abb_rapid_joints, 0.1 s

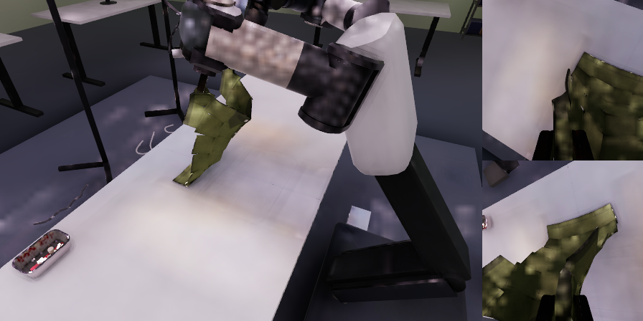R joints -91 -71 46 -114 -87 75 -5, 409 -90 375, 30 37 -88, -22 -87 -44, 12. L joints -124 48 -79 -92 91 104 -8, 403 101 375, 19 31 -93, 43 -88 -21, 12. Camera -84 792 755, 36 -70 -61, -89 -46 0
T_ROB_R: MoveAbsJ [-90.8,-70.6,46.0,-113.9,-87.5,75.3,-4.8], vmax, fine, tool0;
T_ROB_R: g_MoveTo 11.9;
T_ROB_L: MoveAbsJ [-124.0,47.7,-78.9,-91.7,90.8,104.3,-7.7], vmax, fine, tool0;
T_ROB_L: g_MoveTo 11.8;

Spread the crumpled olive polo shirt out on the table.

T_ROB_R: MoveAbsJ [-88.9,-71.5,46.1,-116.1,-87.8,74.2,-3.5], vmax, fine, tool0;
T_ROB_R: g_MoveTo 8.5;
T_ROB_L: MoveAbsJ [-124.8,48.1,-81.7,-93.8,93.0,102.5,-9.8], vmax, fine, tool0;
T_ROB_L: g_MoveTo 7.7;
